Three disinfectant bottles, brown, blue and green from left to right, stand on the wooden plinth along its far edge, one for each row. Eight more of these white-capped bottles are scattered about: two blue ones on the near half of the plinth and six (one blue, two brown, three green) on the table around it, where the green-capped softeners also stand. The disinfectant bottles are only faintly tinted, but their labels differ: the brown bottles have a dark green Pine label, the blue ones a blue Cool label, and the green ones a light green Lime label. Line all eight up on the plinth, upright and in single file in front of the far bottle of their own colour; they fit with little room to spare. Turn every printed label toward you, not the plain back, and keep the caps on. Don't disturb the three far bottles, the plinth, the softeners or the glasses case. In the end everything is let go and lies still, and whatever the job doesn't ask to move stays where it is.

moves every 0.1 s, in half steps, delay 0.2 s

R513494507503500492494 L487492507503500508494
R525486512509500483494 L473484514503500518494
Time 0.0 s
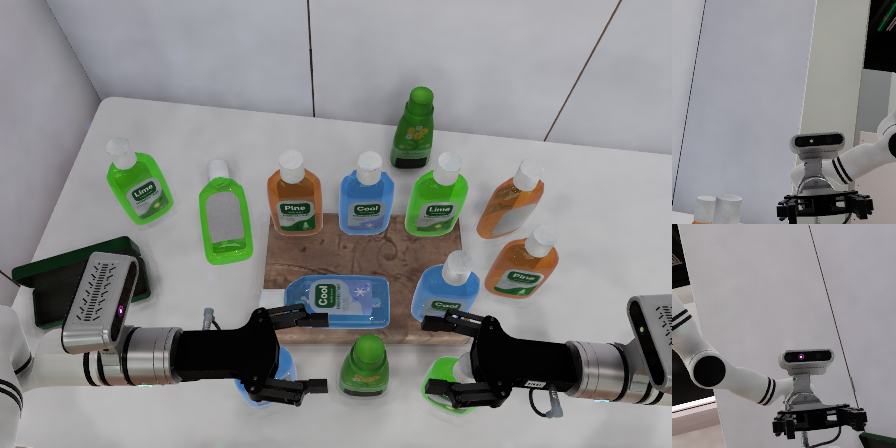C561 R520631287401489507504521598062e589608243 L496630287600494502501486401062e431605247

R550480522517500464500 L448474528511498533500
R567476531522500450500 L431466536514498547500
R573474534525500444500 L429466538517500557500
R569478530527500440500 L433472536519500563500e426452506
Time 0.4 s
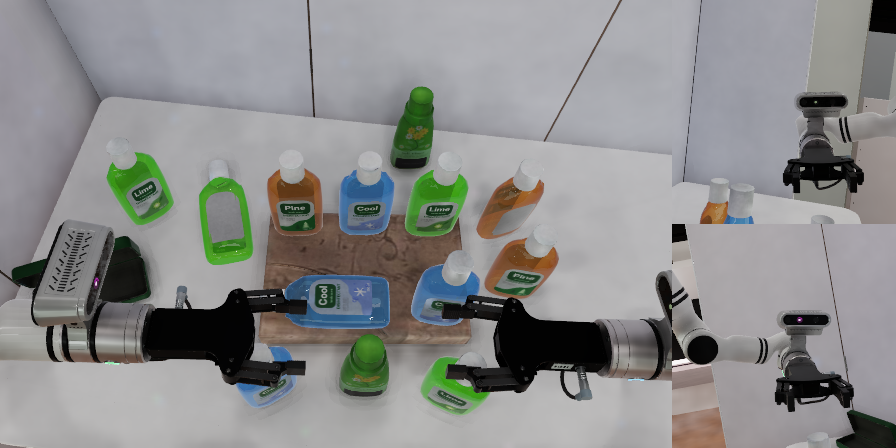C561 R529626292401512505506509599057e596606239 L487624292598517502503490401057e425603245

R565482529529500437500 L435478536519500565500e427442514
R561484529529498437500 L436484531517500563500
R559486529529498437500 L435488536517502563500
R557486529531498437500 L431490536517502561500
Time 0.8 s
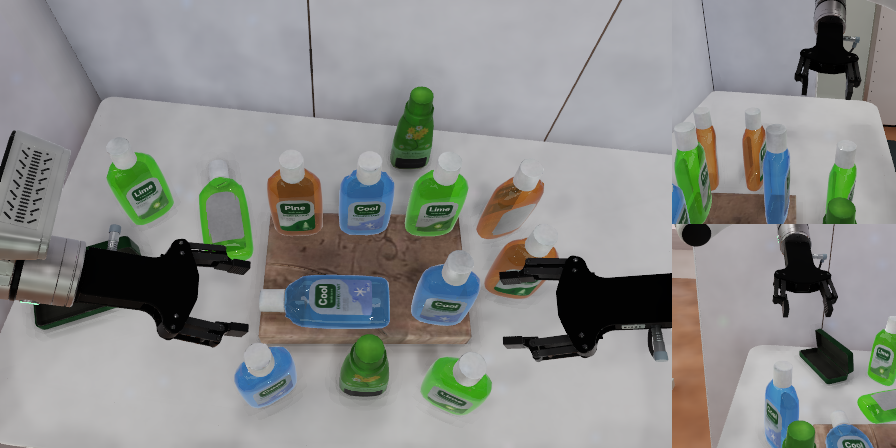C561 R541621297416553511504487599057e608598241 L473620299580559507506503400057e413593248

R559488531529496437500 L435492534514502551500
R563490531529496437500 L438494531511502541500e470436527
R567488533529498439500 L454496522506500530500e475448514
R571490534527498442500 L469496517506500520500
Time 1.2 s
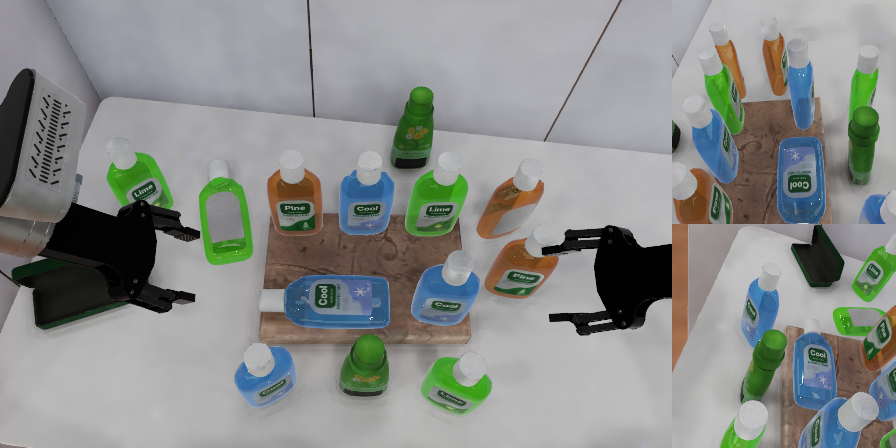C561 R553619303446581524492467594057e616586248 L459618306553584513501514401057e406581255

R565490533524498450500 L487498509503502510500
R557488529519498458500 L496498504
R542492523512498471500e509462513
R530492518508500481500e510472505
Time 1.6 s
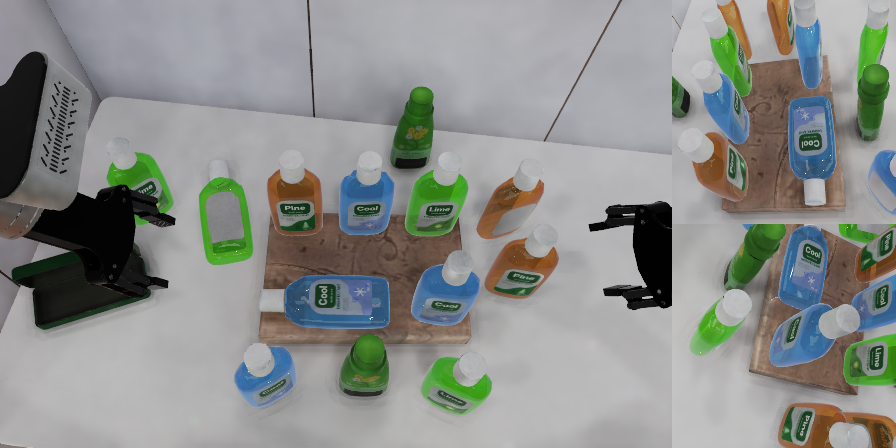C561 R567618309478590538477458588057e618576255 L455618308546588515500517401057e404575256

R515494509505500492500 Le491492493
R504498504 Le491492493
hold
hold
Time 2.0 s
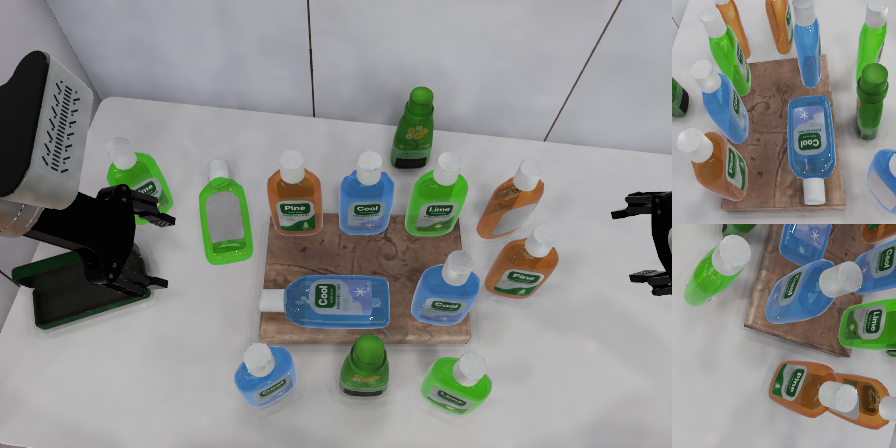C561 R570617311485590541473457586057e619572256 L455618308546588514499517401057e404575256

hold
L512520505498498502493
L525540508498498504493
L547572514493500517500
L564598521488500527500
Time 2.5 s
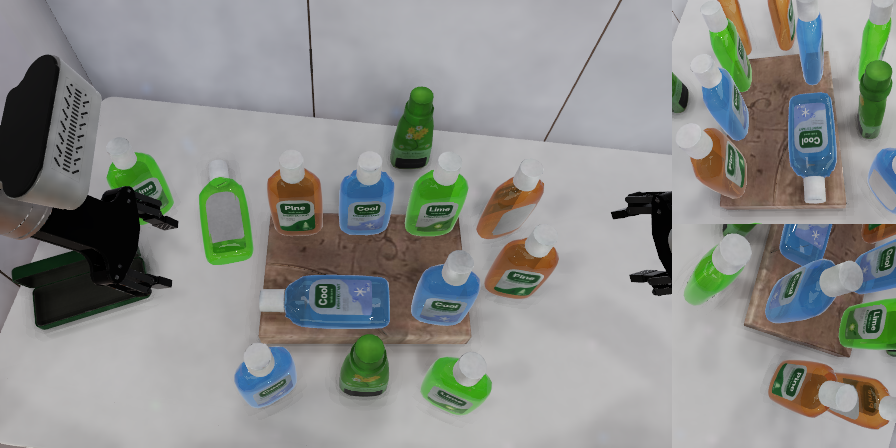C561 R570617311485590541473457586057e619572256 L457622309544589514500515401051e407576259

L570606524487502531500
L564608525483498536500
L554596522488500527500
L546584518493502517500
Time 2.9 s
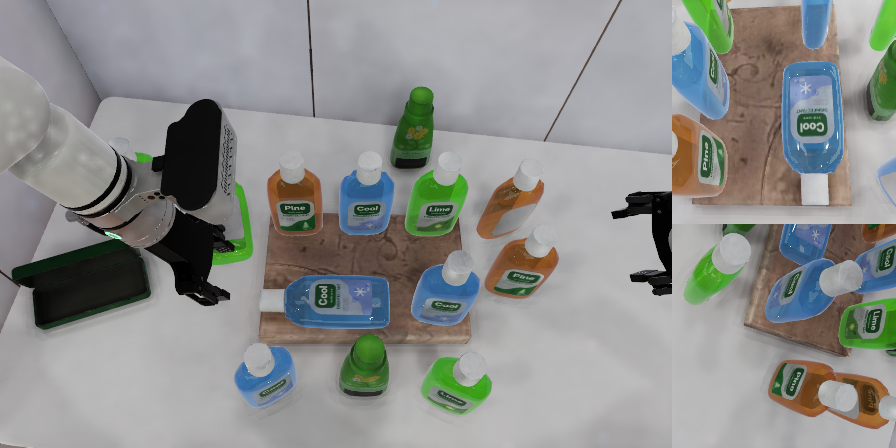C561 R570617311485590541473457586057e619572256 L469645313522598503501503400050e419580269

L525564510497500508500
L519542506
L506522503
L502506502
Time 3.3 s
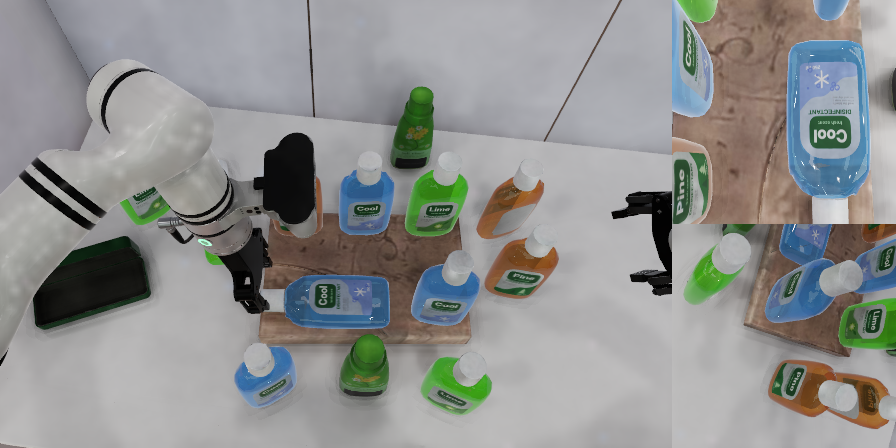C561 R570617311485590541473457586057e619572256 L476658316515599501500501400050e431583275

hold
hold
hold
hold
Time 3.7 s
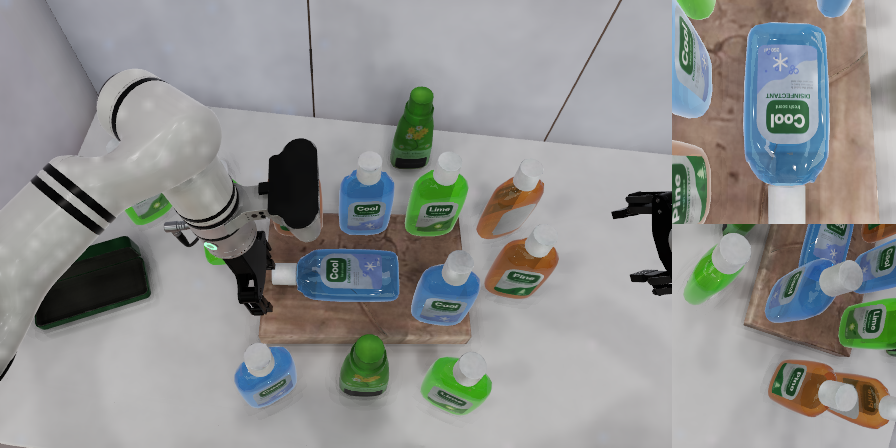C561 R570617311485590541473457586057e619572256 L476659316515599500500500400050e432584275

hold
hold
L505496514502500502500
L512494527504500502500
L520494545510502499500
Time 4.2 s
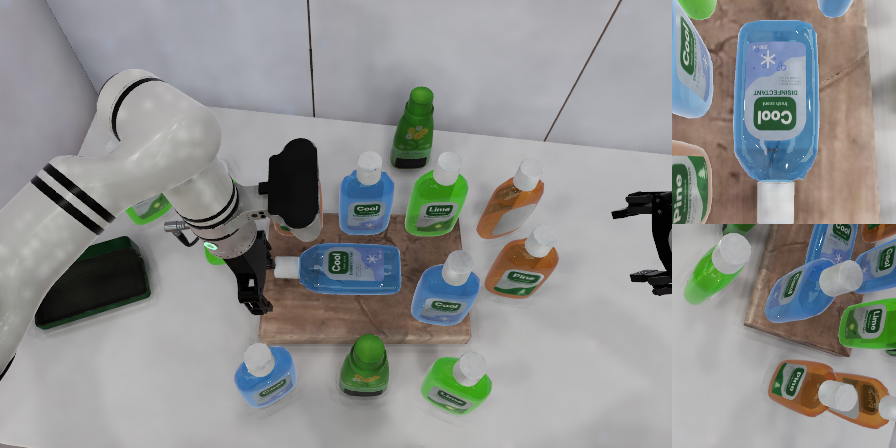C561 R570617311485590541473457586057e619572256 L476659317514599501500501400050e433583276

L523496554512502501500
L517502541510500501500
L514508525
L505508510
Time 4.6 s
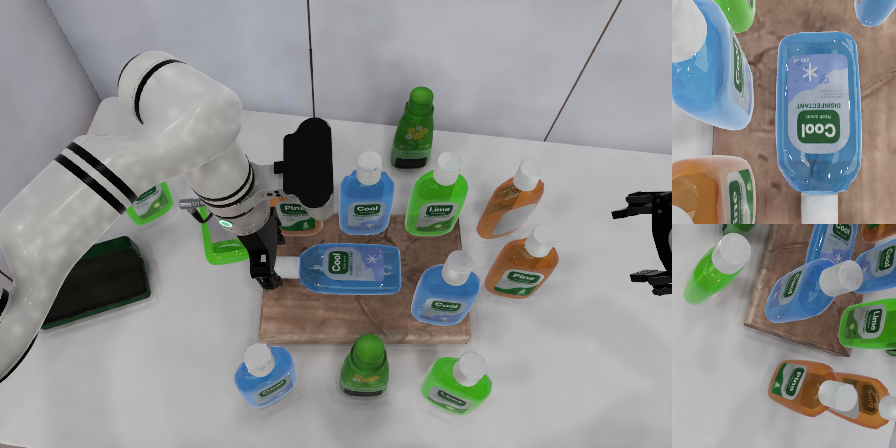C561 R570617311485590541473457586057e619572256 L480658327514599508499508400050e436581278

L504500504
hold
hold
hold
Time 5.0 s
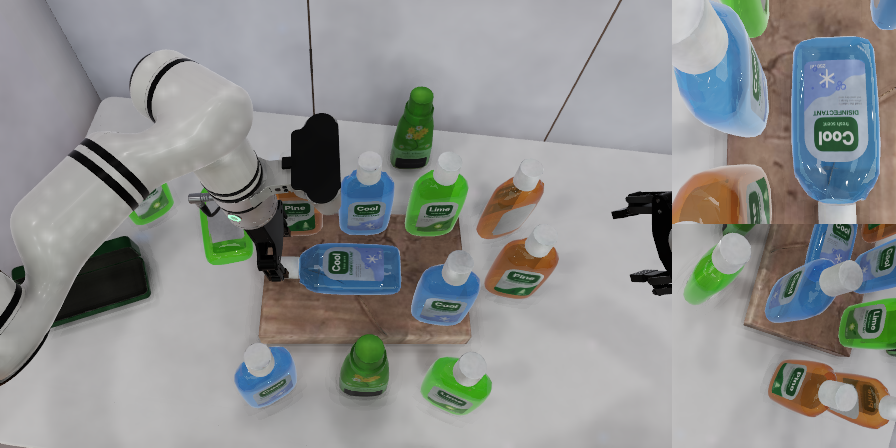C561 R570617311485590541473457586057e619572256 L480659328514599508500509400050e439582279

L504522502500502500495
L506544501500502500495
L508560501500500500494
L508570503
L506556501
L506538501
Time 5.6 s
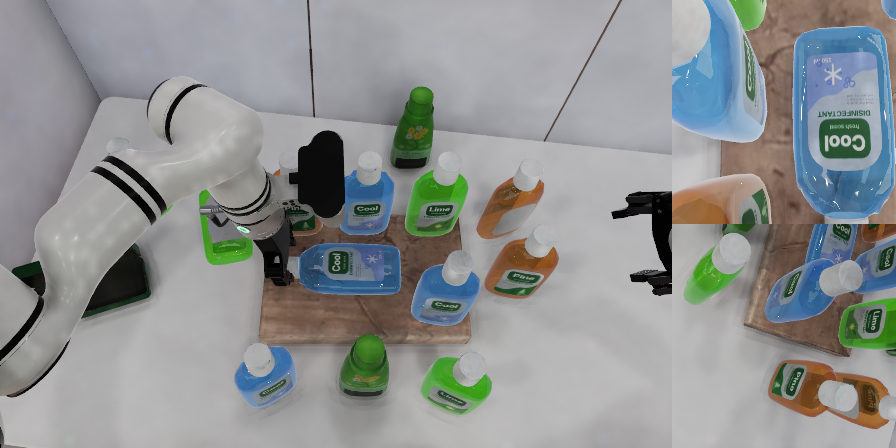C561 R570617311485590541473457586057e619572256 L482671329514599509499509400043e442584278

L506516503500500500495
L502504500500500500495
L500500500500500500490
L500500500500500500490
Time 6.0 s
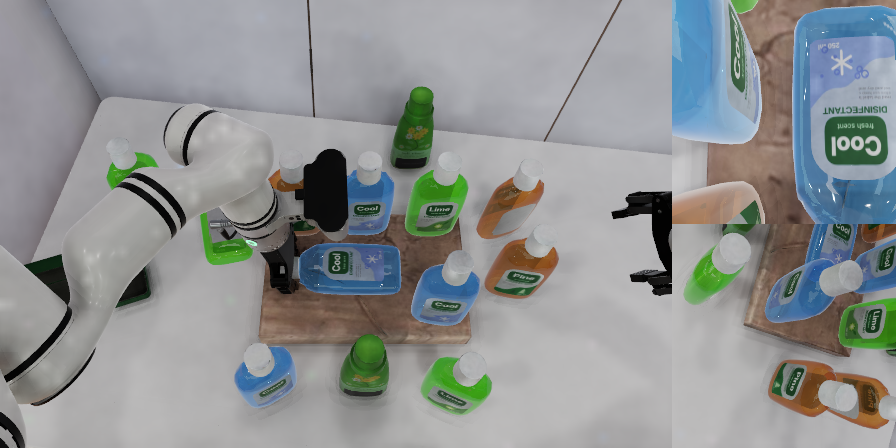C561 R570617311485590541473457586057e619572256 L483675329514599508499509400039e444586277

L500500500500500500490
L500500500500500500490
L500500500500500500495
L500500500500500500495
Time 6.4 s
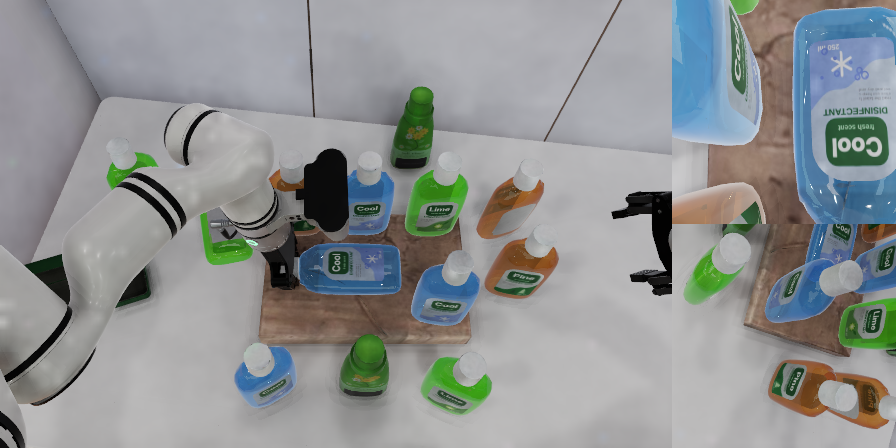C561 R570617311485590541473457586057e619572256 L483675329514599508499509400031e444586277

L500500500500500500495
L500500500500500500505
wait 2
L500484500500500498500
L502466500498502496500
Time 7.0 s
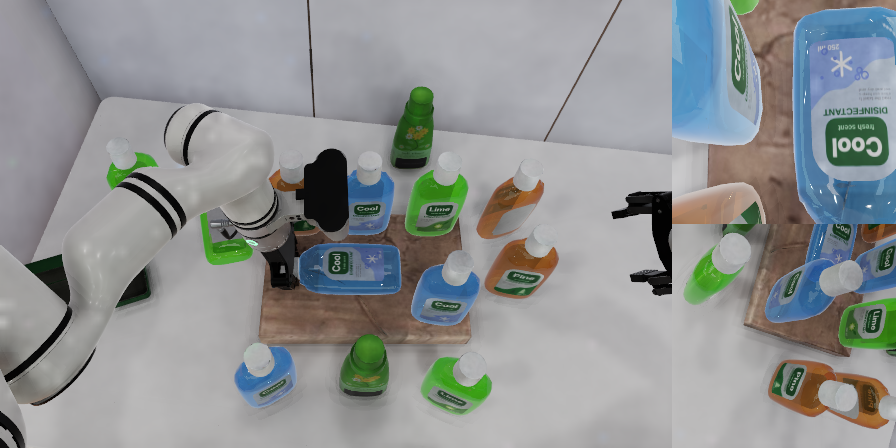C561 R570617311485590541473457586057e619572256 L483675329514599508499509400031e444585278

L506440500496500494500
L510422501493500493500
L520416504493502491500
L522418504493500491500
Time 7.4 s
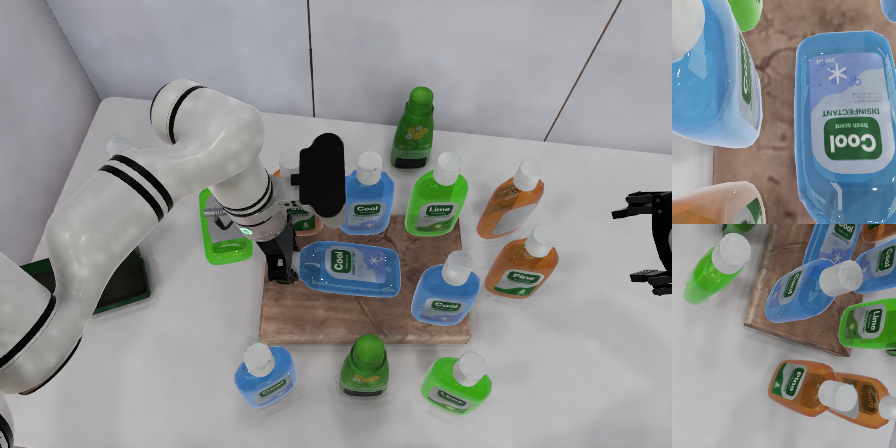C561 R570617311485590541473457586057e619572256 L484665328517598505499505400031e443581280

L526428502494500500500
L528438502495498510500
L524458502499500514500
L516476501501502514500
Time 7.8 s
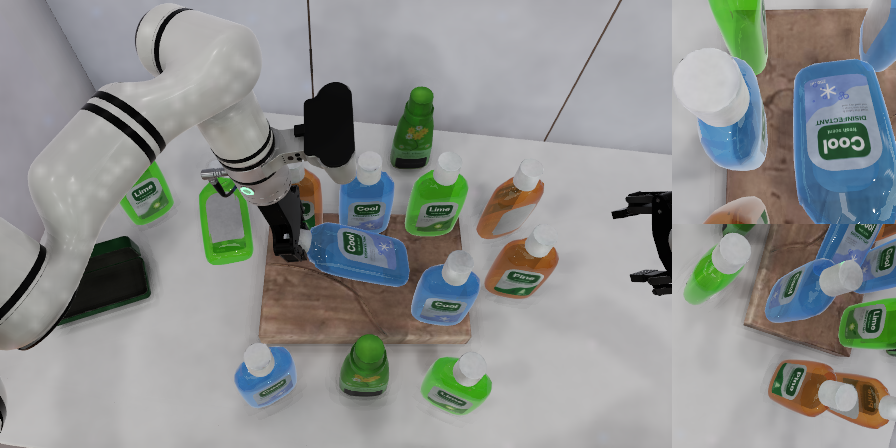C561 R570617311485590541473457586057e619572256 L488650329517599500500500400030e446574284

L506492498499502508500
L504496500
hold
hold
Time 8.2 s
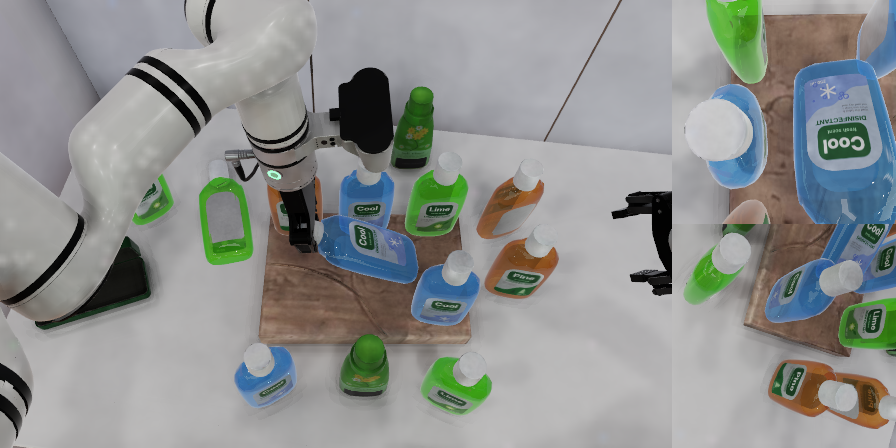C561 R570617311485590541473457586057e619572256 L490648329510599500499500400030e451570286

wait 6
L500478500500500500490
L500458500
L497444508503514508490
L489440511503528516490
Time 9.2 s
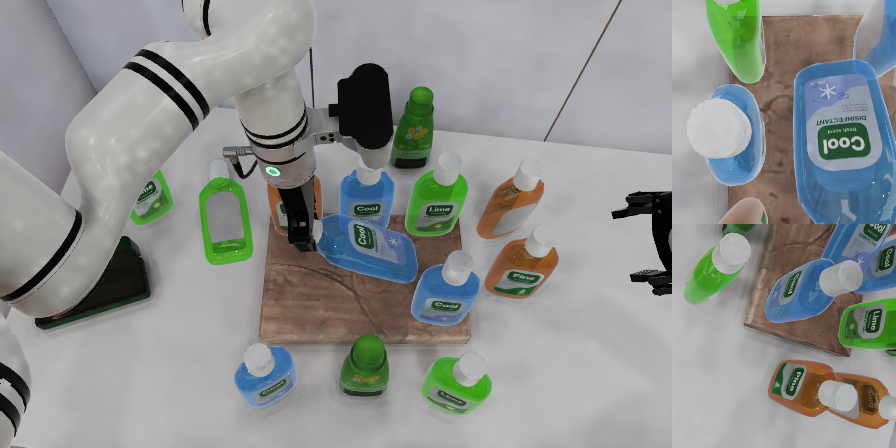C561 R570617311485590541473457586057e619572256 L490643328511599500499500400030e453567287

L485446515506546528490
L482454520509558535490
L490464521515564539490
L496472520521568538490
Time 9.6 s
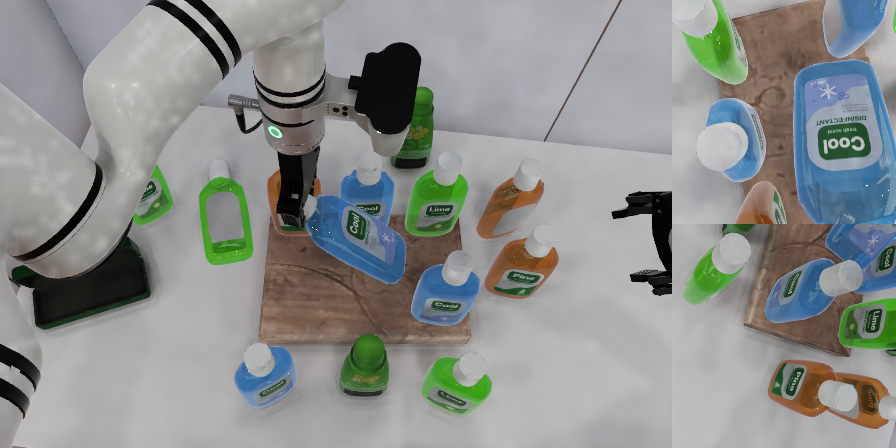C561 R570617311485590541473457586057e619572256 L487632332493600503466500406030e459559289

L505482518527570534490
L509488517531570532490
L513494515532570527490
L519496514534568523490
